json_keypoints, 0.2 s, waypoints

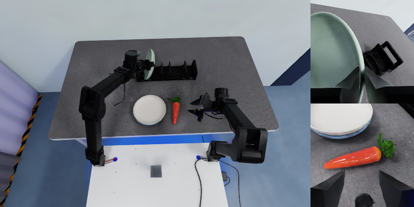R 251 -206 106, 32 71 -62, 91 -41 0, 46. L 519 3 181, 61 -67 -42, -47 -73 49, 6. Camera -159 1 930, 47 -1 -88, -4 -100 -1
{"right": {"points": [212.9, -291.7, 181.3, 221.3, -192.7, 106.3, 281.4, -219.7, 106.3]}, "left": {"points": [446.3, 84.0, 231.7, 513.2, -6.5, 187.8, 525.6, 12.8, 174.9]}}

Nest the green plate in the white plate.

{"right": {"points": [212.1, -291.1, 181.2, 220.8, -191.5, 106.8, 281.7, -219.4, 106.8]}, "left": {"points": [436.0, 74.4, 281.7, 504.3, -13.8, 236.2, 513.8, 0.9, 226.5]}}
